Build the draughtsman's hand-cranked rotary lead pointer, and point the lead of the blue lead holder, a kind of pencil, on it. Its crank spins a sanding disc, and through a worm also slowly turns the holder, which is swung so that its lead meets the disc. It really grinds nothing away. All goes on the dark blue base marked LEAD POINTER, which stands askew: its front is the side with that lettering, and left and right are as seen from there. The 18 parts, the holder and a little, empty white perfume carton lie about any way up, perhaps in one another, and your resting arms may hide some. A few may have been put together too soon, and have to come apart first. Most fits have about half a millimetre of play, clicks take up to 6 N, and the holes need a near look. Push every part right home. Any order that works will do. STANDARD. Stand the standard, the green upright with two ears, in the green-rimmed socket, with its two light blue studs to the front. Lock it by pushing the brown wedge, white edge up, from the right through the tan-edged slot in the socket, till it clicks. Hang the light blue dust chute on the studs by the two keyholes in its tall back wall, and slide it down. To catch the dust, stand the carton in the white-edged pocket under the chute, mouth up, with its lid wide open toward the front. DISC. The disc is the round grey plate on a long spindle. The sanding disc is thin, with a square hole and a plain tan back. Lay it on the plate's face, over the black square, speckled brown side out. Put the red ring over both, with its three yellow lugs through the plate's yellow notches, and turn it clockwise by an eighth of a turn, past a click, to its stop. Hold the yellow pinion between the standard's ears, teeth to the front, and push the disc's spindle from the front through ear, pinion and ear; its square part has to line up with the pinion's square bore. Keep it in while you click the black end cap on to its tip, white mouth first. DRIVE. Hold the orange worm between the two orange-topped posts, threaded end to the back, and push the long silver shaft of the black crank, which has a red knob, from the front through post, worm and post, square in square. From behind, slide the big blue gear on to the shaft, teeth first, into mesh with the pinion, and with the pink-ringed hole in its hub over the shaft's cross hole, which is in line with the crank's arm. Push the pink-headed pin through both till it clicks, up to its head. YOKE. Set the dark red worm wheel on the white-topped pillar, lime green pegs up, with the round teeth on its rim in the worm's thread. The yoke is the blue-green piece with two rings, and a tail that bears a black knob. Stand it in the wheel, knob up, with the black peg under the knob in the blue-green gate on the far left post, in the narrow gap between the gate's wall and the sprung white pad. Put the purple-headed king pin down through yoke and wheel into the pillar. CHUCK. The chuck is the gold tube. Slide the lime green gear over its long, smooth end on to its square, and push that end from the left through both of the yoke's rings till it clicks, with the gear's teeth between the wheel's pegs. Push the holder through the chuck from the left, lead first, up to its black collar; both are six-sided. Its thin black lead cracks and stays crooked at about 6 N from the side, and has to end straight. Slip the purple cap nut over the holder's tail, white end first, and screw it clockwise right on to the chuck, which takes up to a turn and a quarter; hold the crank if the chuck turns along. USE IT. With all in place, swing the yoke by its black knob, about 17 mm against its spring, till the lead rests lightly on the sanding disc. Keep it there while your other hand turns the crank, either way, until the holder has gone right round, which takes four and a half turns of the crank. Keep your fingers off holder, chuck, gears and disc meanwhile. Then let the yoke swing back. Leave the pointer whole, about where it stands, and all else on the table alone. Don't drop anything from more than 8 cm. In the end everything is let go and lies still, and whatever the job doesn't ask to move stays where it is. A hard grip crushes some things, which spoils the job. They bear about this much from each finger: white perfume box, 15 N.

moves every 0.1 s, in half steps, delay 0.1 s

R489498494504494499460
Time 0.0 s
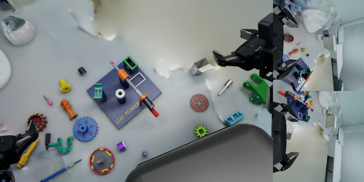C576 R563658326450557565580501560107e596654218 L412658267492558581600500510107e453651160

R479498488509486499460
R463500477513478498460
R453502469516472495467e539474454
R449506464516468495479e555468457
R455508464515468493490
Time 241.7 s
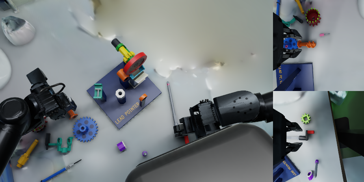C576 R540715264484599494402483487046e624619276 L432713281501600501582499558040e411629208

R496498501
R496498501
R496498501
hold
hold
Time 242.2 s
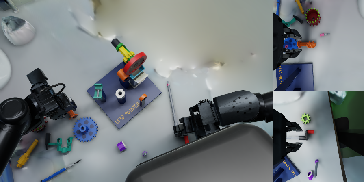C576 R540715264484599494402483487046e624619276 L432713281501600500582499557040e411629208

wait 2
L500506500
L502510501
L500512500
L502512501
L502512501
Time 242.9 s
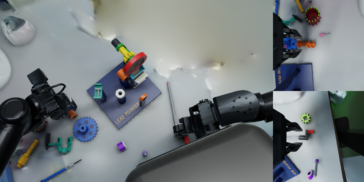C576 R540715264484598494402483486046e624619276 L432714281501600501582499558040e411629209

L503514499
L503514499
L501514498497500501500
L503510499
L503510499
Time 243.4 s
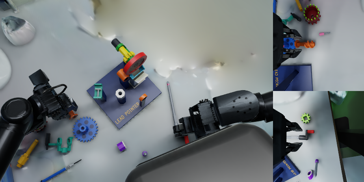C576 R540715264484598494402483486046e624619276 L432717281501600500582499558040e412630209

L500510500
L501512498
L501512498
L503512499
L503514499
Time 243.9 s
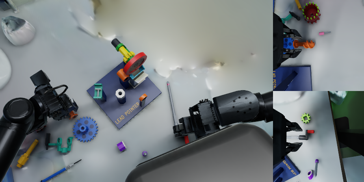C576 R540715264484598494402483486046e624619276 L432719281500600500582500558040e413631210

L503514499
L501514498
L503514499
L503512499
L503508499
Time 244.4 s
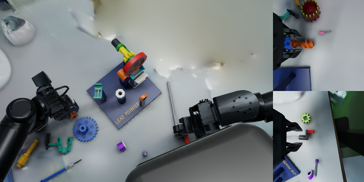C576 R540715264484598494402483486046e624619276 L432722281500600500582500558040e414631211

L501504498
hold
hold
L503502499498500499460
L503502499498500499460
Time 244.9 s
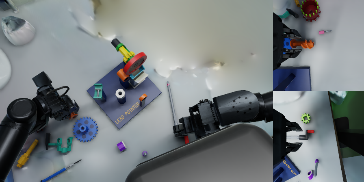C576 R540715264484598494402483486046e624619276 L432723281501600500582500558034e414632211

L500500500500500500472
L500500500500500500482
L500500500500500500482
L500500500500500500482
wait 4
R498504499
R496508501
R496512501
